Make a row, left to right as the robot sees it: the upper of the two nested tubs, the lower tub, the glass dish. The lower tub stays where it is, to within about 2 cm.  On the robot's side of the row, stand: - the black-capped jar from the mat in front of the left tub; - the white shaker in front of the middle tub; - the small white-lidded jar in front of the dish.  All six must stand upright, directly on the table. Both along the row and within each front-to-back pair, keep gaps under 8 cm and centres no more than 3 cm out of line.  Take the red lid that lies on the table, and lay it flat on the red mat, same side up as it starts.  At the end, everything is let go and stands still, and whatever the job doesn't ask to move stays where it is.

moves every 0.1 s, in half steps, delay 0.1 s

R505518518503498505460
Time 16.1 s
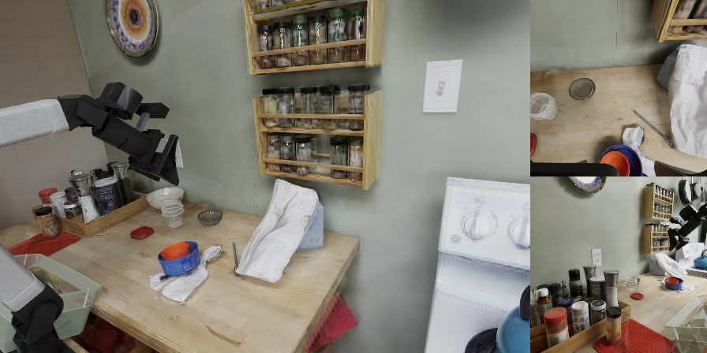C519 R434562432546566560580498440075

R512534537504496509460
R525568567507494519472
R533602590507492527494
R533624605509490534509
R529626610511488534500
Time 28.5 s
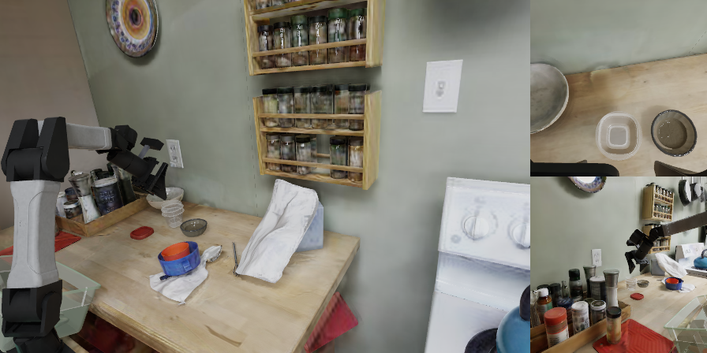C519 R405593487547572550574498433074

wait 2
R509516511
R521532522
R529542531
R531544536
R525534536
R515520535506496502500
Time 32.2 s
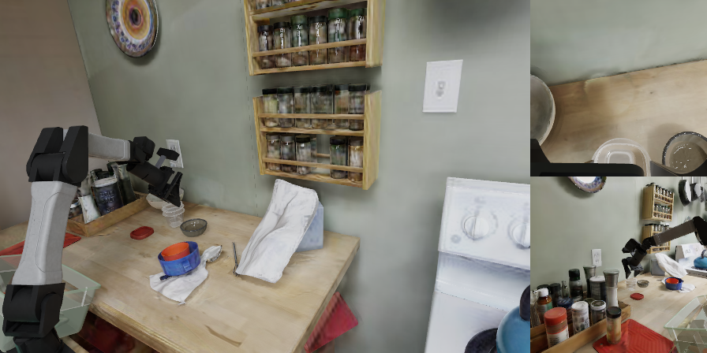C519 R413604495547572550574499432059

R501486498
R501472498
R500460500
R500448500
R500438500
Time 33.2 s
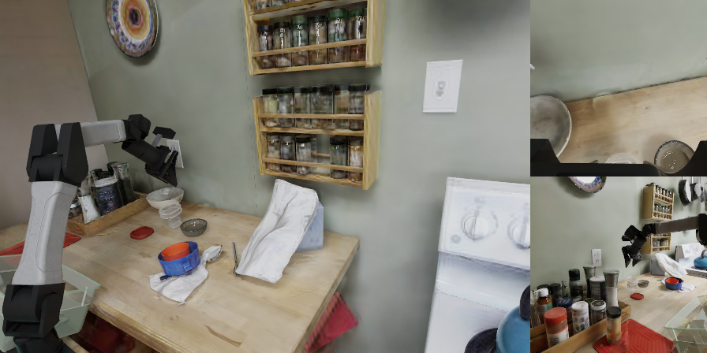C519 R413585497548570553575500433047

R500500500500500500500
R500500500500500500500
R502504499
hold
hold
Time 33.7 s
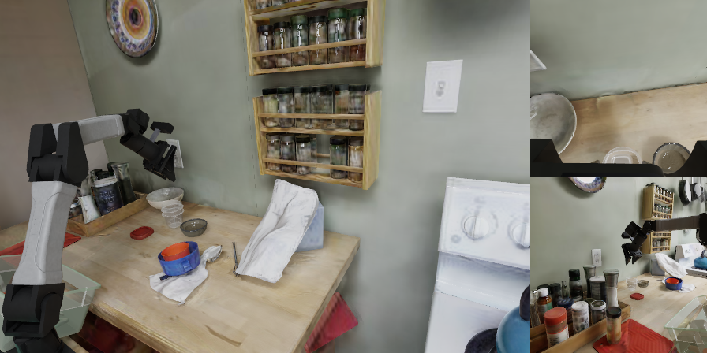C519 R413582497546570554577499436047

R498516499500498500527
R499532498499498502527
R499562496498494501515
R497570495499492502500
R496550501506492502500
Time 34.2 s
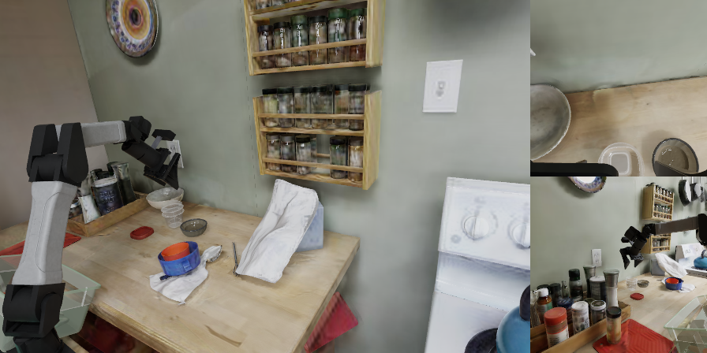C519 R412594495545574550577495437075

R497524510512492501500
R501500519518492501500
R501492519518492501500
R502490513516494501500
R501486511515494500500
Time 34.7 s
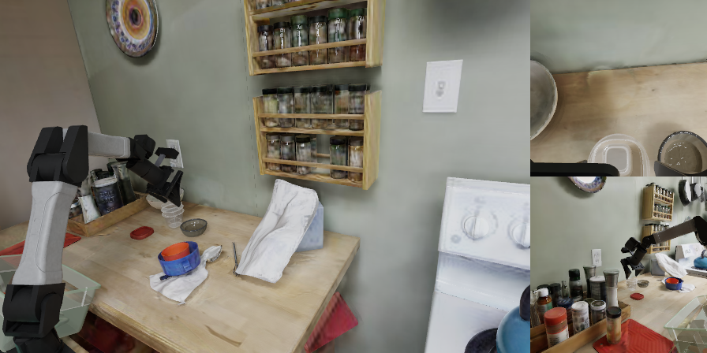C519 R412605494543575550579495439074

R499478510515494500500
R499476510514494502500
R499480504510494501500
R500486500508496500500
R501490498508496500500
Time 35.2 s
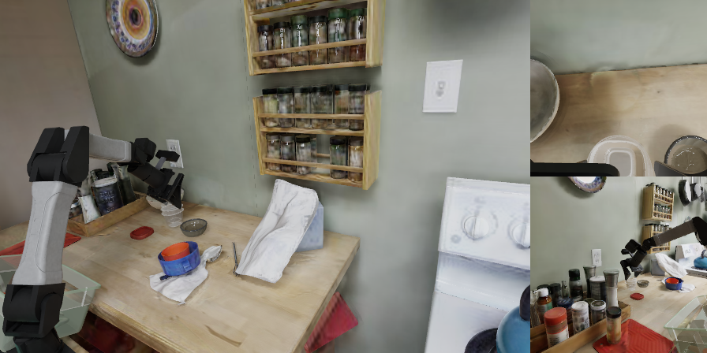C519 R412606496542573553580498440074

R502490494506496500500
R502490492
R503488490
R503488490
R503488488
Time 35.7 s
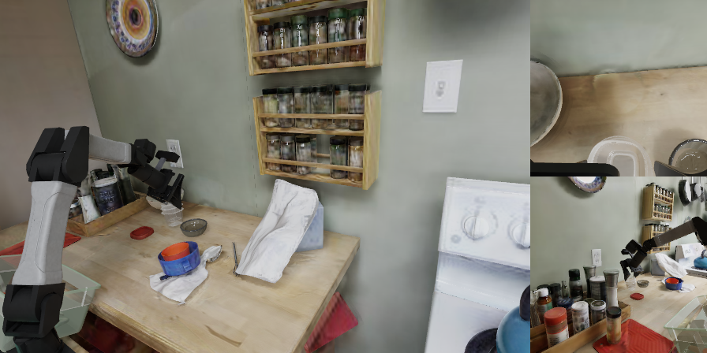C519 R412606496542573555580499441074

R503488488
R503488490
R504488495
R500490500
R496492501
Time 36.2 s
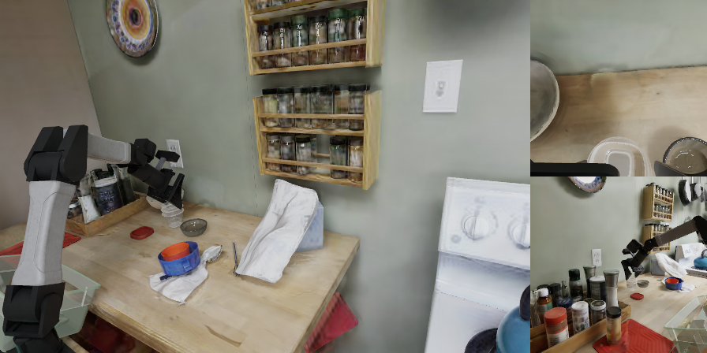C519 R413606495542573555581498441074

R495494503
R495494503
R495494505
R495496503
R497496503
R499496502
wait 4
R499498502500500500474
R499498502500500500474
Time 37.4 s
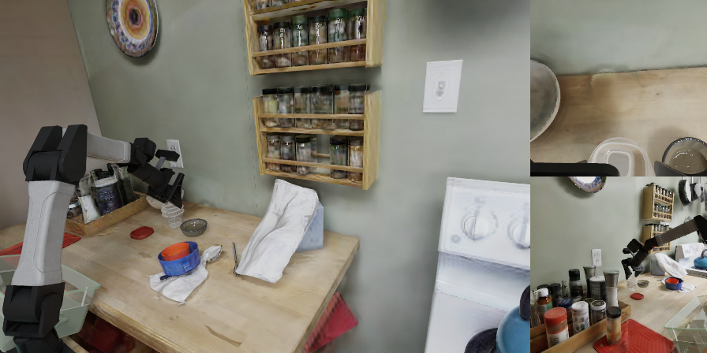C519 R413605495541572555581498441060

R499498502500500500487
R501500502500500500490
R501500502500500500490
R501500502500500500490
R499500502
hold
R499492502
R499484502
R501472502
R502462501
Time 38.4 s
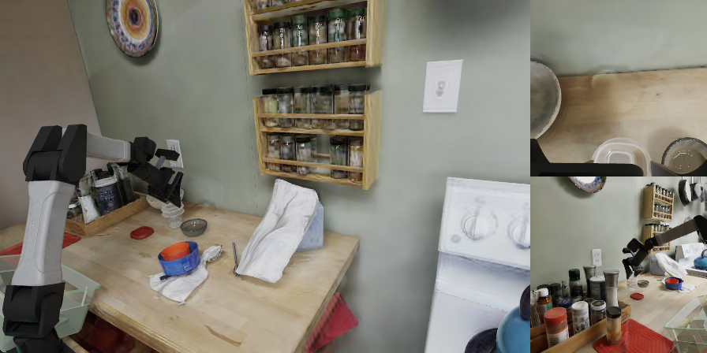C519 R413603495541572555581499441059

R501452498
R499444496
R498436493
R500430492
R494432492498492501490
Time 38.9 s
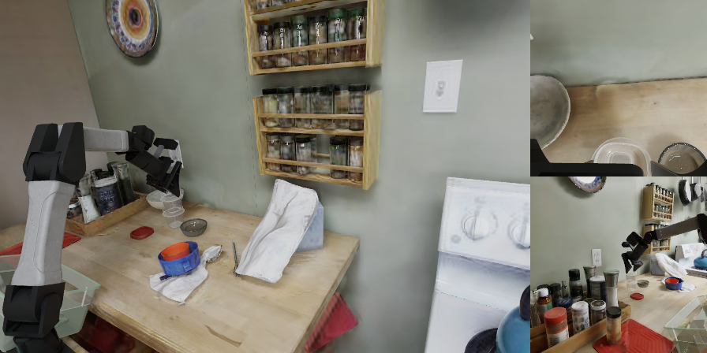C519 R413591497541571557581500442051

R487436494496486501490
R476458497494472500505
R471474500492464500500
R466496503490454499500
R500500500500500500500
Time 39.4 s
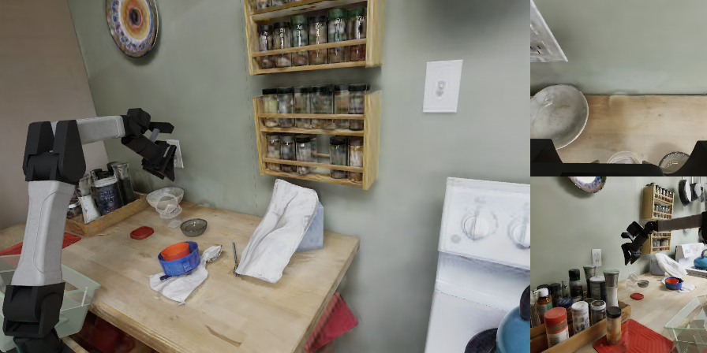C519 R410582498532571563588501453047

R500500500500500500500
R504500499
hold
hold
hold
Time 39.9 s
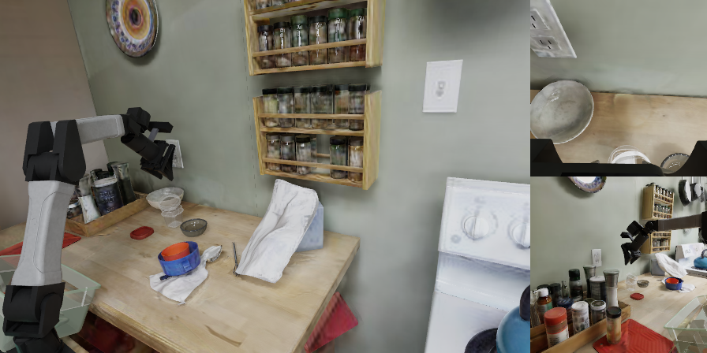C519 R409582499532571563589501454047

R500510494504498501479
R495518488508494502479
R485536479517486507490
R478542481524480511509
R487526496524482509500
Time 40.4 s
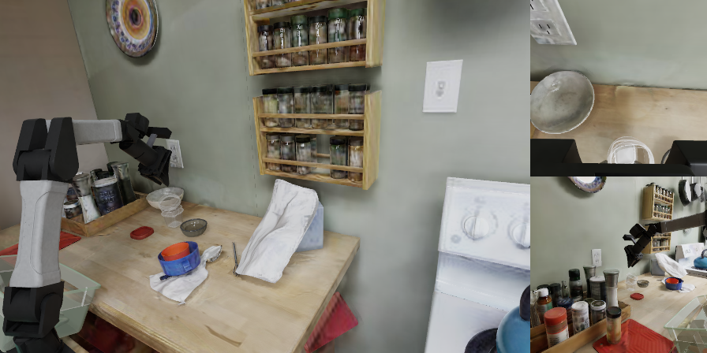C519 R406589492527571565590505457025

R491516516527484508500
R490508526530486504500
R487514517526488505500
R489518509520488504500
R493512510516490502500
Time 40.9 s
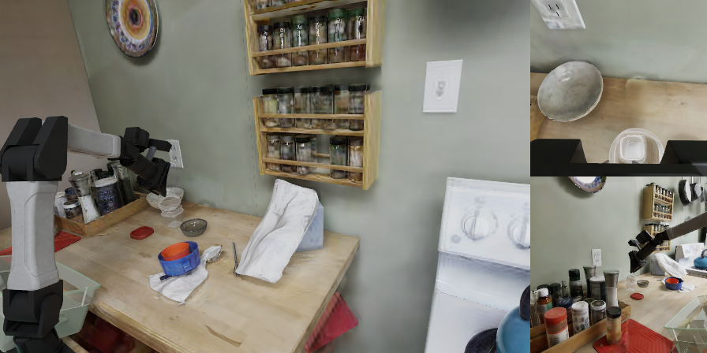C519 R404595492518565574593514465025

R499508512514494502500
R499506512510496501500
R499510510508496500500
R500516508506498500500
R499524504
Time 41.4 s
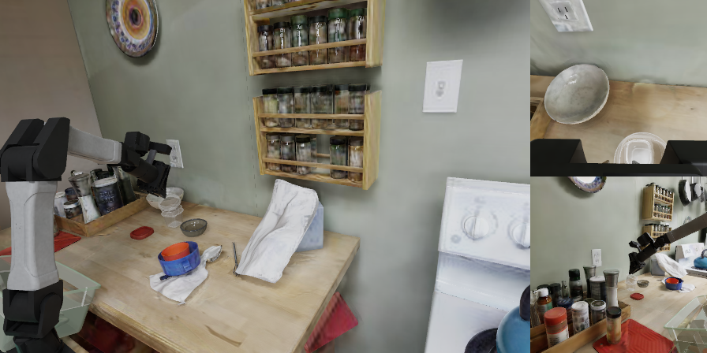C519 R404596494517561577593516467025

R500524500
R500522500
R500520500
R501520498
R499522498
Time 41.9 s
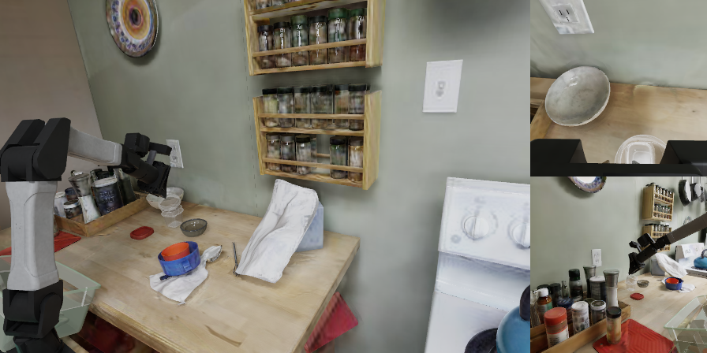C519 R404596494517560578593516467025

R499522498
R499520496
R501514498
R500510500
R499506502
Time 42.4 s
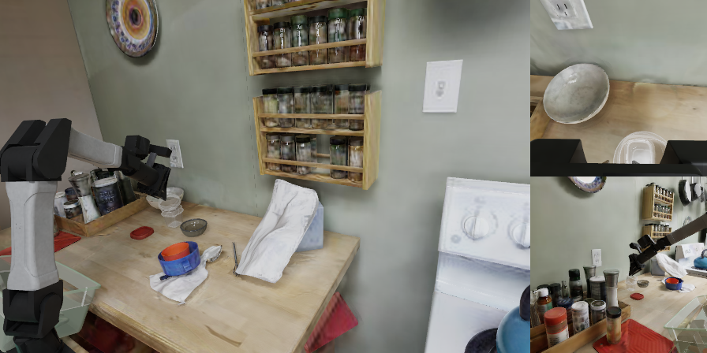C519 R404597494516560578593517468025

R502508501
R502508499
R502508499
R501508498
R501508498
R501508498
R501506498
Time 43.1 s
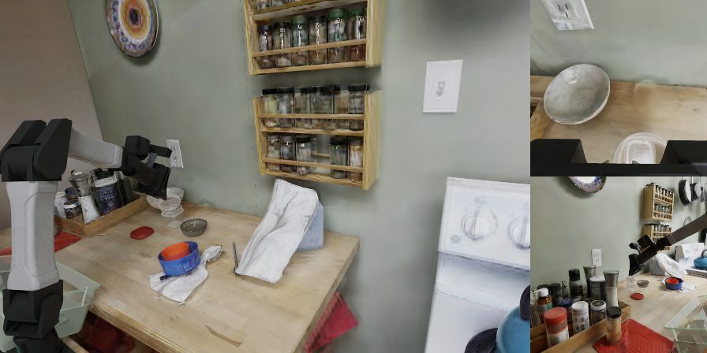C519 R404598494516560578593517468025

hold
hold
hold
hold
R500500500500500500475
R500500500500500500475
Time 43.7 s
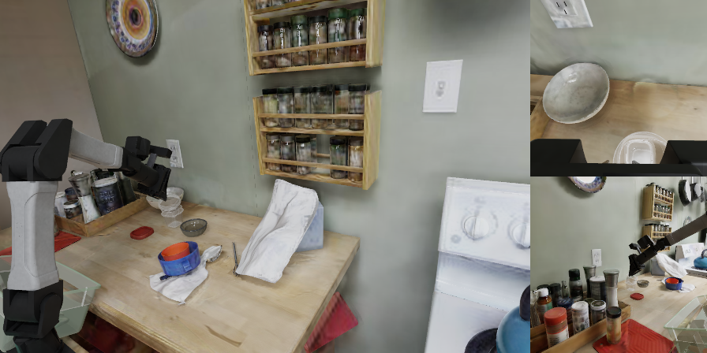C519 R404598494516561578593516468006

R500500500500500500488
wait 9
R501494498
R501488498
R501480496
R502472494
R501472496
R501472496
R501472496
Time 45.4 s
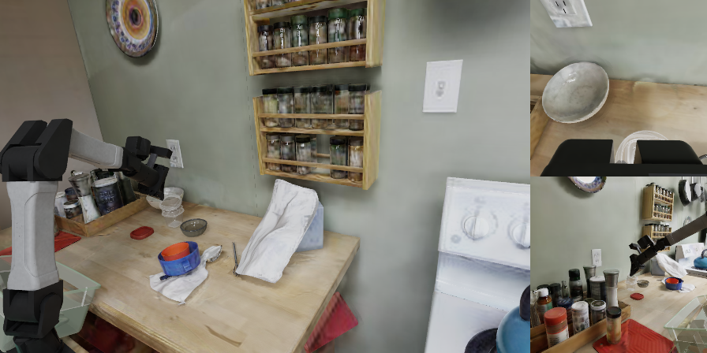C519 R404598494516561578593516468000

R501472496
R501472498
R501472498
R499470504
R499472504507500498500
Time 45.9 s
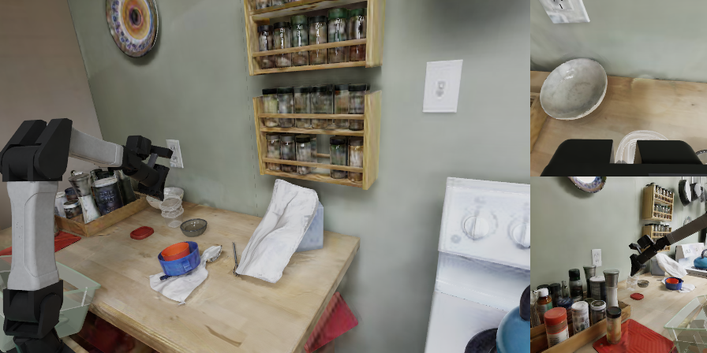C519 R404598493516563576593516467000

R498476506507500498500
R498482506
R498492506
R499498504
hold
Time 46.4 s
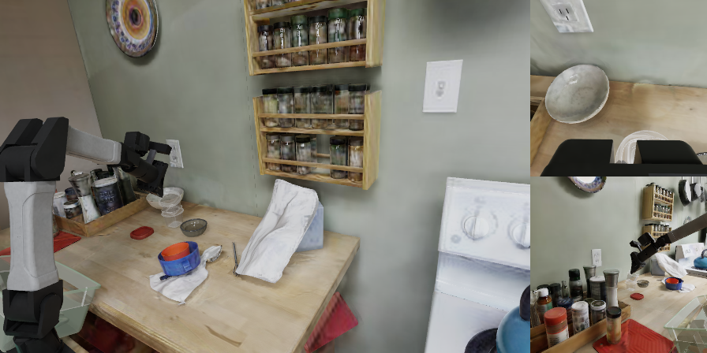C519 R404595493516561577593516468000

hold
hold
hold
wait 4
R500504500
R501504498
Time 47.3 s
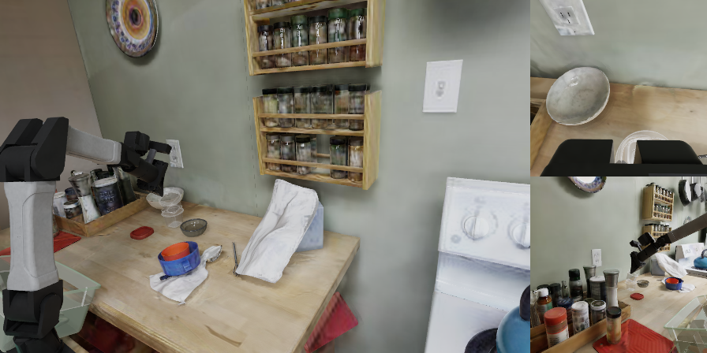C519 R404594493516560578593516468000

R501506498
R499494498
R496484499
R494464498
R492444498
R473442507490496499500
R455452512482494497500
R434480519472490496500
R426528520458490494500
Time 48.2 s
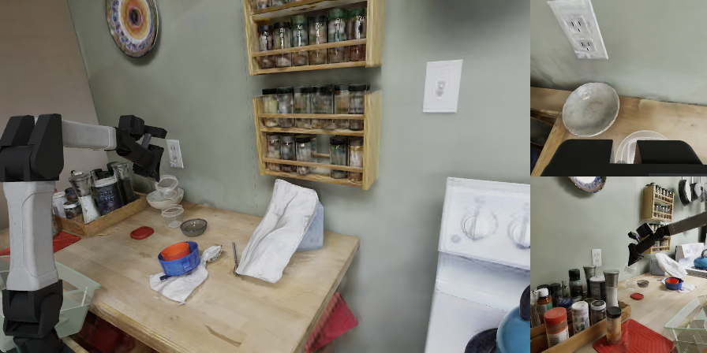C519 R400576499515556581595516471000

R428578511444492492500
R435600502438494491500
R441606494437494488500
R446600493441494487500
R464612481449496488500
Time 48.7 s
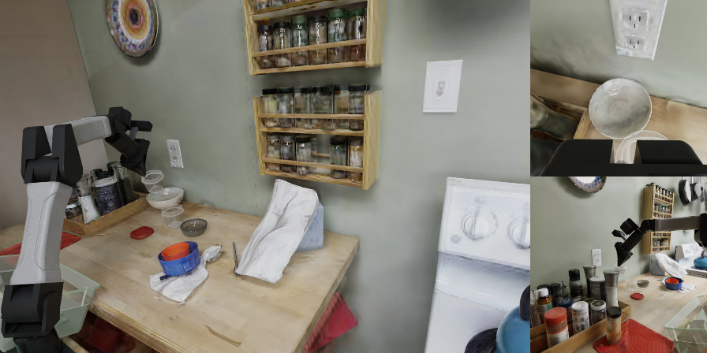C519 R384582510512571569597506477000

R480624467455498489500
R497624458459500492500
R505614468469502493500
R506604479476502495500
R505596483480502496500
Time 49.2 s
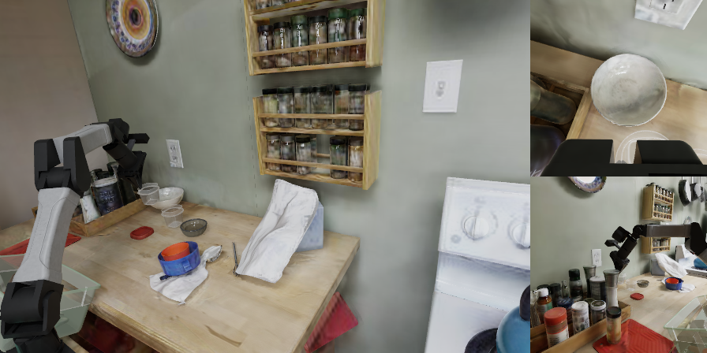C519 R381598506514582556598499478000

R504572493488502497500
R504554501
R504552501
R504548499
R502544499
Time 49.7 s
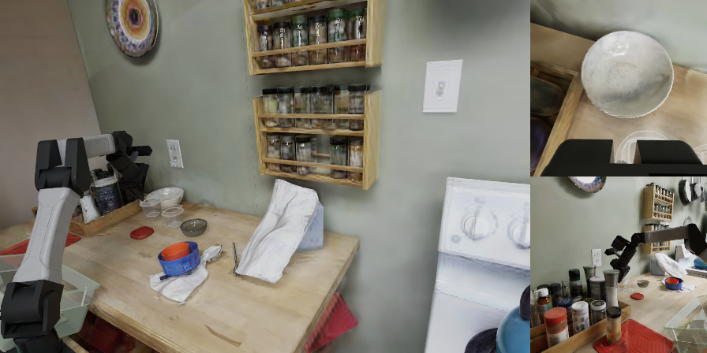C519 R381604506514583555597498478000

R502540499
R503540497
R504534495
R504524495
R504522495
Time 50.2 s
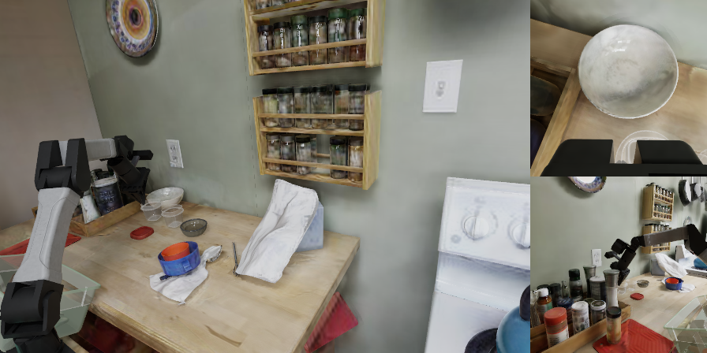C519 R381607506514582555597498478000

R504522493
R504522493494500498500
R504522493494500498500
R502520492494500498500
R502516494
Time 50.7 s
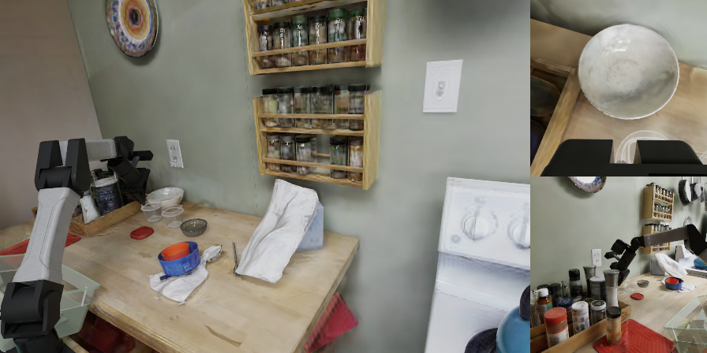C519 R381608506515583554597497478000

R501512496
R501512496
R501512496
R501510496
R501508498
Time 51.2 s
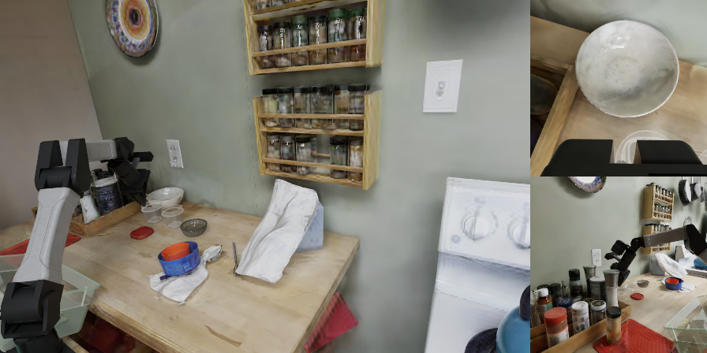C519 R382609506515583554597497478000

R500506500
R498506499
R498506499
hold
hold
hold
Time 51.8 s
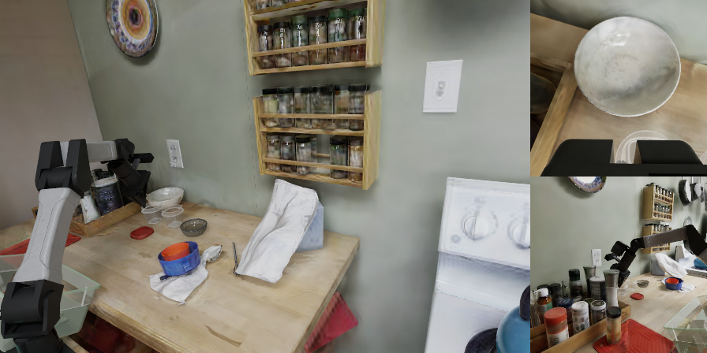C519 R382610505515583553597497478000

hold
R500498500500500500526
R500498500500500500526
R500498500500500500522
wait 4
R500476494
R497454489
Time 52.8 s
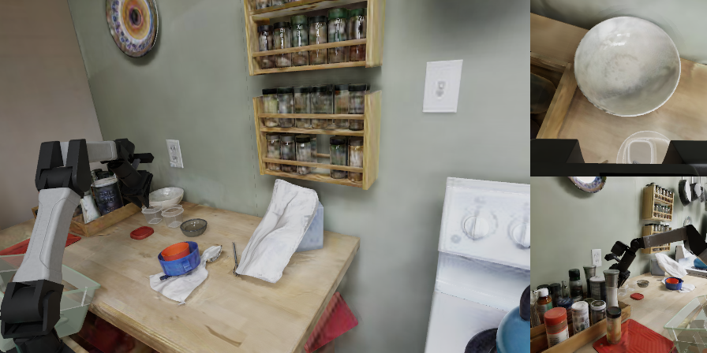C519 R382610505515584553597497478027

R497424482500504500500
R495398480502506501500
R499416444504518501540
R504450405501530502540
R507506371499536504535
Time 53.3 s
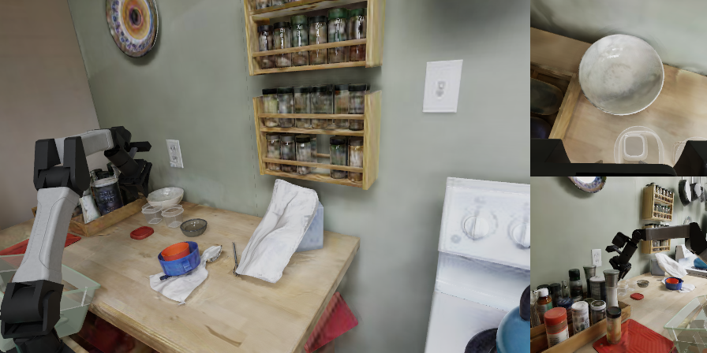C519 R383600498519585550596495472061

R508524384507536504513
R506524421519534505500
R506518450526530505500
R501500482530524504500
R499488496529518502500
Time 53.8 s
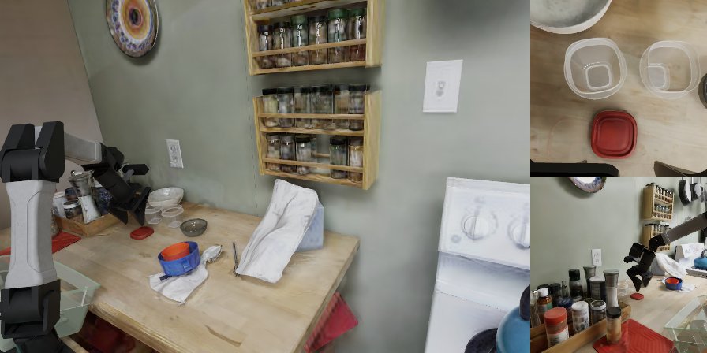C519 R385613472528588539589492455074

R495472511529512502500
R493466519524508503500
R493464519520504504500
R494466515518504503500
R494466513516502502500
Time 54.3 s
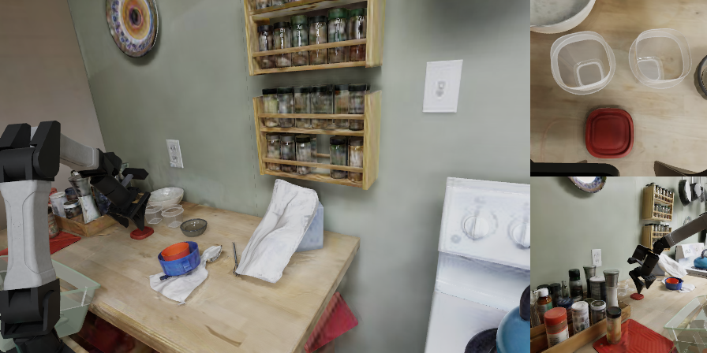C519 R385613473529586542587495451074

R495466511516502502500
R495470509512502501500
R496482505508500500500
hold
R499508496
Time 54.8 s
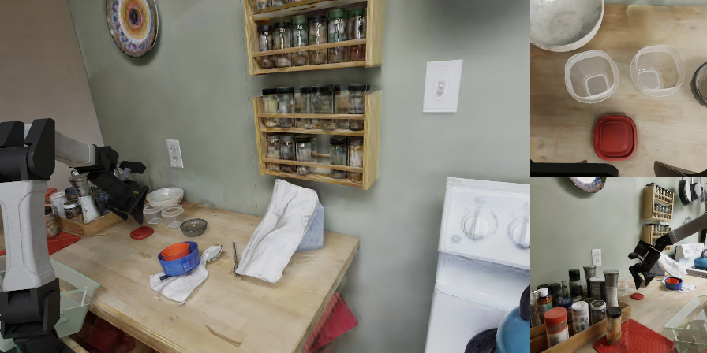C519 R385608475529582549587499450074

R500508494
R501506496
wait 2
R502520509498498499500
R505536520498496499500
R505536520
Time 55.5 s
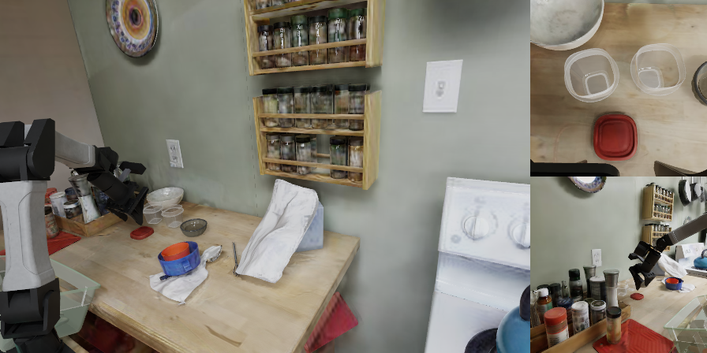C519 R385609475529582549587499450074

R508548523496494501500
R508552523496494501500
R509550526496494501500
R509546526
R510538524
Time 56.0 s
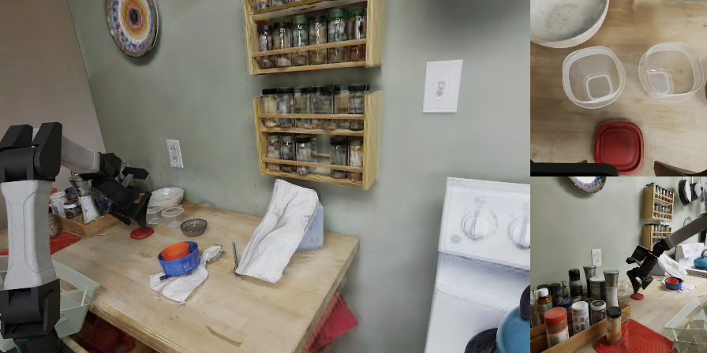C519 R385617478528583548588497452074

R507526521
R506520523
R506518524
R507524525
R509526526
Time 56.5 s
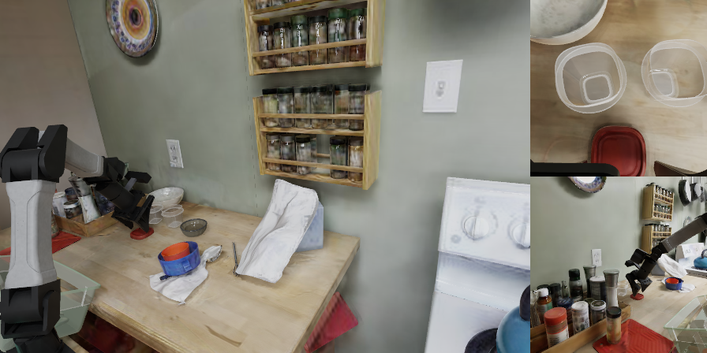C519 R386619479528583548588497453074

R508522523
R505516520
R503510518
R503508518
R504510516
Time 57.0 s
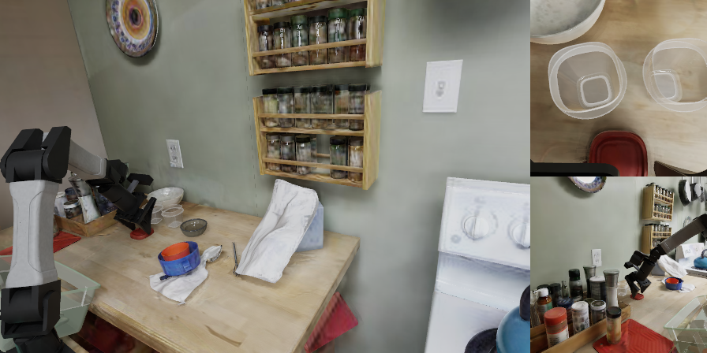C519 R387621481528583548588497453074

R502510515
R503510511
R501508504
hold
hold
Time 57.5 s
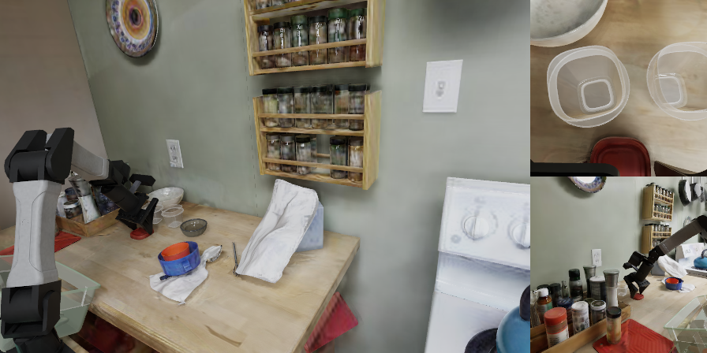C519 R387622482527584548588498453074

hold
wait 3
R500500500500500500486
R500500500500500500486
R500500500500500500494
R500500500500500500495
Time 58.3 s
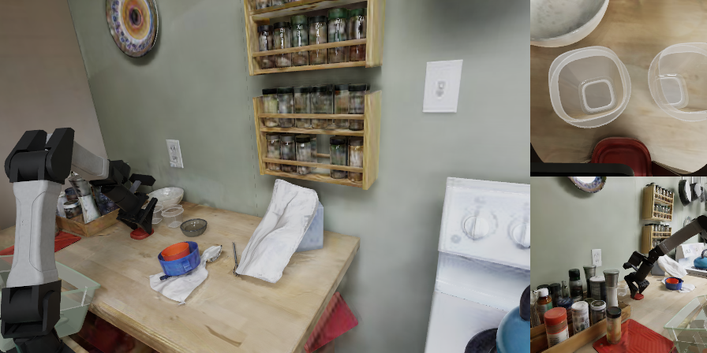C519 R387622482527583548589499454065

R500500500500500500495
R500500500500500500495
R501500498500500500505
hold
R500494500
R500488500
R500480500
R501474498
R502478494
R501484490
R501488488
R501490488
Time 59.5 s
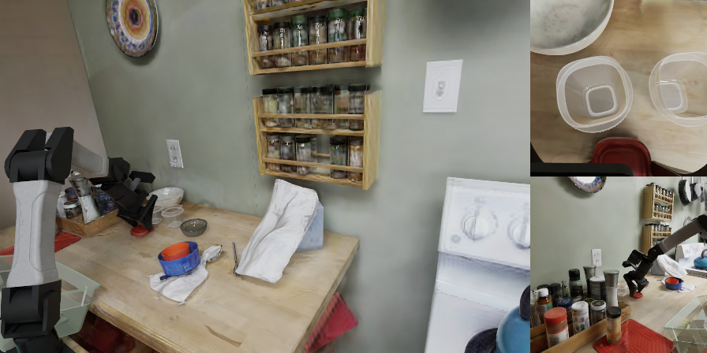C519 R387620484527583549589499454065

R501488490
R501488490
R502488492
R501486496
R501486498
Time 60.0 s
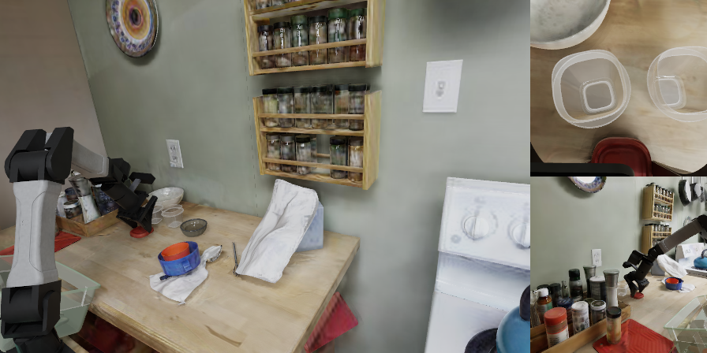C519 R387620482527584547589498454065

R499484502
R499486504
R499490504
hold
hold
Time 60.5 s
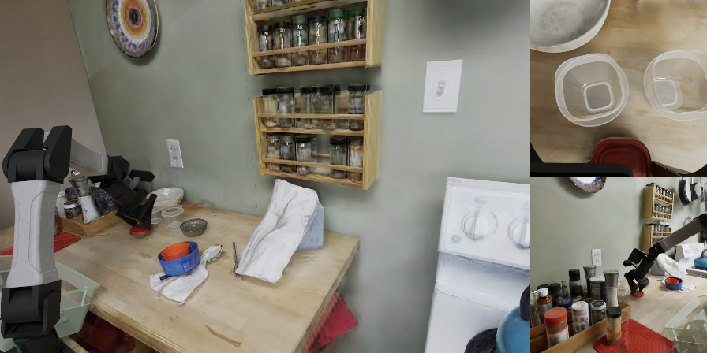C519 R387618482527584548589498454065

hold
R490484497500496500500
R483464493500492500500
R444450476500476500500
R411440462502462501500
R366452443500446500500
R343476422496438501500
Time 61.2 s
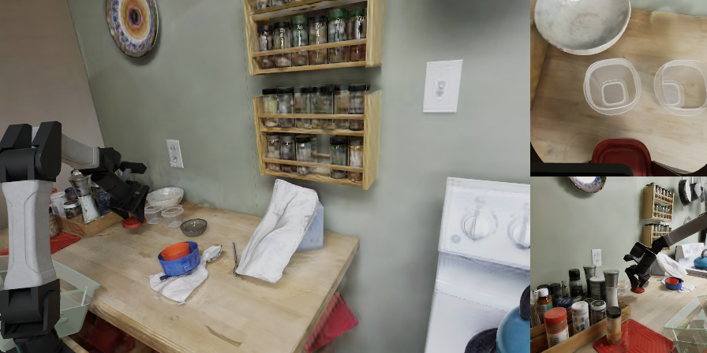C519 R377606480519581556594501467065

R342504413490434499500
R347518415488436497500
R348520426488436497500
R347516432491436495500
R347512440493436496500
